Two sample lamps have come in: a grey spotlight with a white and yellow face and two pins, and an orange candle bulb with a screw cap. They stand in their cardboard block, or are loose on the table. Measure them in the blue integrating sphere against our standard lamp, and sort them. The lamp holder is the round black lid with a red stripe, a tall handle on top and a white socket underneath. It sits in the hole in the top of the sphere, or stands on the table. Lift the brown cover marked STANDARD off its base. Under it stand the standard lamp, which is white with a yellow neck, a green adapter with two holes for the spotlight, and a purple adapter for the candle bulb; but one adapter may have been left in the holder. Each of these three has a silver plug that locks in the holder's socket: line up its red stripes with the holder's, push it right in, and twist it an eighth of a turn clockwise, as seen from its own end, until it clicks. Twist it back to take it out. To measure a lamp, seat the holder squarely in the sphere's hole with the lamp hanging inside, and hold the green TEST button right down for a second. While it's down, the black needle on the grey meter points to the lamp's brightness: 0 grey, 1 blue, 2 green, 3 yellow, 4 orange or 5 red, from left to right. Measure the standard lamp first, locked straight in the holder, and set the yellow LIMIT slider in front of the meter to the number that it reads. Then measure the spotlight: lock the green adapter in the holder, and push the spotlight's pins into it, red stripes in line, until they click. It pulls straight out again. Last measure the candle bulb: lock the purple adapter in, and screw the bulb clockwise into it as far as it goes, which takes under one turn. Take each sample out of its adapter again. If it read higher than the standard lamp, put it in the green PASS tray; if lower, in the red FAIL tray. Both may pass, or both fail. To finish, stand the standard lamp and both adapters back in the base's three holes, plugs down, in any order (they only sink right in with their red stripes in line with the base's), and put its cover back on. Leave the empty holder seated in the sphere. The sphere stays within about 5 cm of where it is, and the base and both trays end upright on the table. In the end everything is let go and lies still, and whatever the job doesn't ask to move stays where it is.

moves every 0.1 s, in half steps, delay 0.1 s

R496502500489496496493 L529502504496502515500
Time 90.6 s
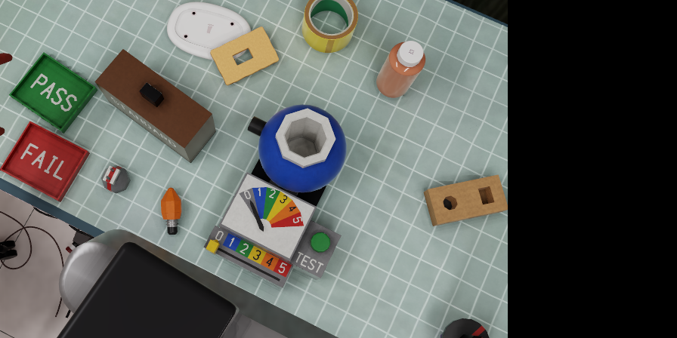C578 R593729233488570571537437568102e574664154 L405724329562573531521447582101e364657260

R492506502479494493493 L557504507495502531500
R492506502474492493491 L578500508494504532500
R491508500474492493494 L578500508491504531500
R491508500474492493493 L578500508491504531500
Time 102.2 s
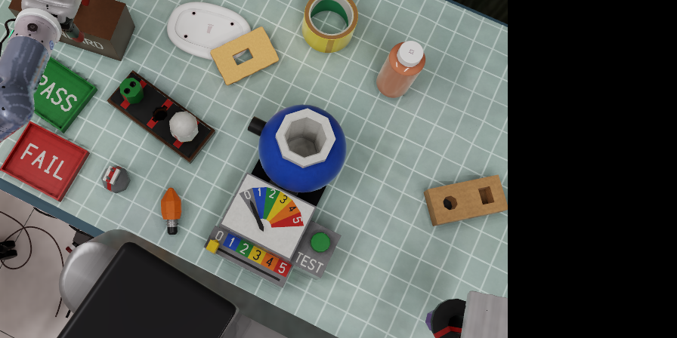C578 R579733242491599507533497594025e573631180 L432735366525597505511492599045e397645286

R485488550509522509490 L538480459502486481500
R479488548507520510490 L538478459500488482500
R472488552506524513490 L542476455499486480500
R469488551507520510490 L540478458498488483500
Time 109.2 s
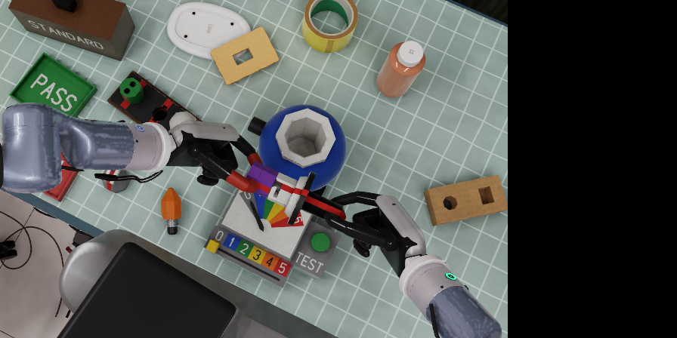C578 R528704280410501544531572562025e576640183 L503705291590499457527580554035e399630283

L500500500462496514490
L499502498465498515490
L499502498463496516490
L499502498465498515490
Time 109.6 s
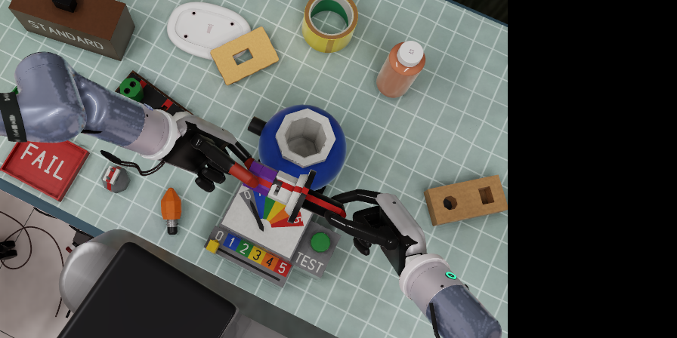C578 R528703280411500545531572562025e576640183 L503704291592498460516593533035e402636286

L499502498465498515490
L498502496466498517490
L498500496466500517490
L498500496465500515490
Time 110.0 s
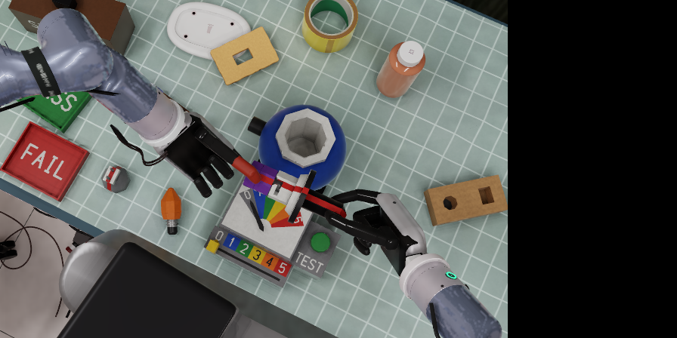C578 R528703280411500545531572562025e576640183 L503704291592499461505599510035e410641289

L495502498476500510490
L490502498487500506490
L490502498495500503490
L489502501
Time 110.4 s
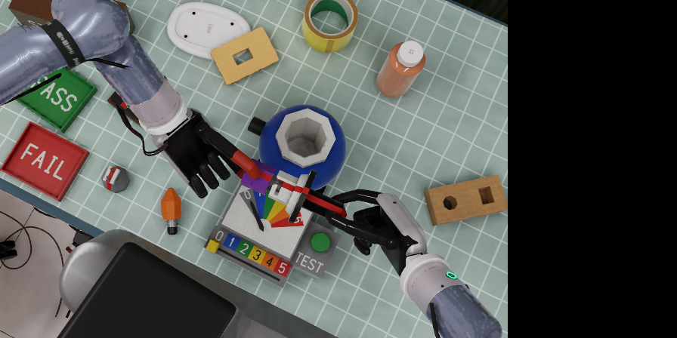C578 R528703280411500545532572562025e576640183 L502704291592499462499600496035e417644290

L486502503
L487500502
L487500502
L486500503
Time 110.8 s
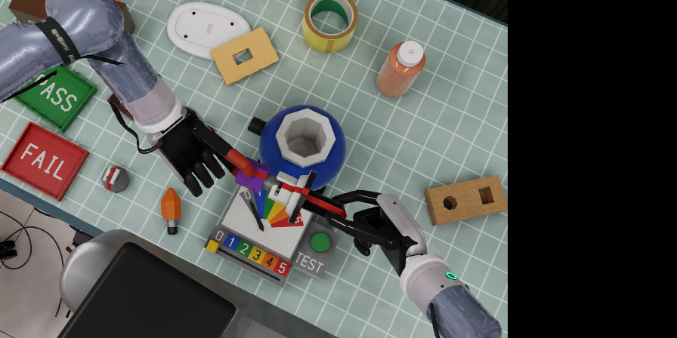C578 R528704280411501545531572562025e576640183 L500704292592499462499600496035e416645290

L486500503
L487500504
L486500507
L488500508
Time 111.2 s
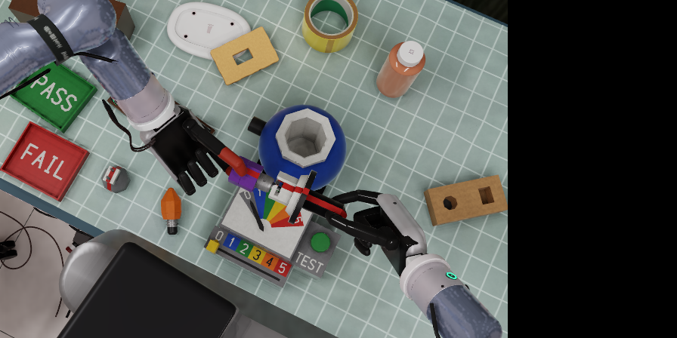C578 R528704280411501545532572562025e576640183 L497704292592499461499600495035e415645290

L492500506
L496502502
L496502502
hold
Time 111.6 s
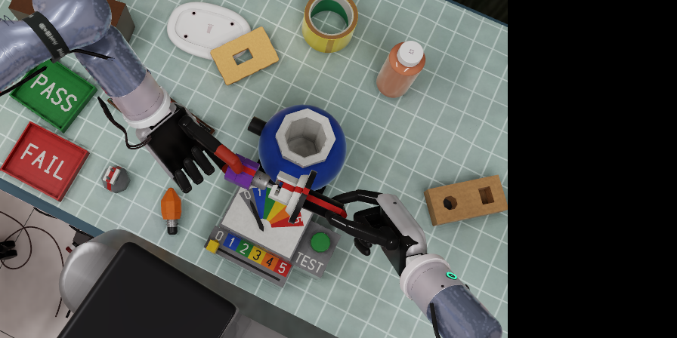C578 R528703280411501545532572562025e576640183 L496704293592499461499600495035e414645290

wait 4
L482506513510508502490
L464512527518516505490
L466516530524518508490
L477518525526522507490
L480518523528524506490
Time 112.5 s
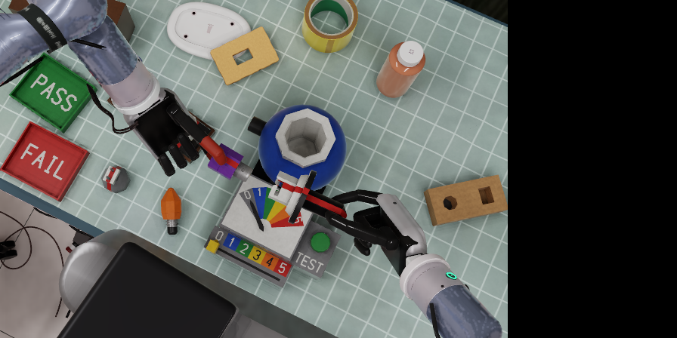C578 R528703280411501545532572562025e576640183 L490707297587508451496599509035e415643290

L479520526529522508490
L481520525530522507490
L481518525529524505490
L480518523528524506490
